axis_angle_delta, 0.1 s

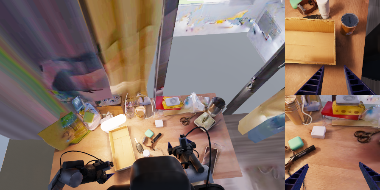R 339 -211 110, 80 14 -59, 17 -99 -1, 103. L 200 197 112, 15 -63 -76, -97 -24 0, 41. Camera 52 11 1235, 49 -2 -87, -8 -100 -2

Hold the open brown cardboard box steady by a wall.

left position: -0.3 -0.2 -0.4; rotation: 0.10 -0.06 -0.99 1.0; gripper: 4.1
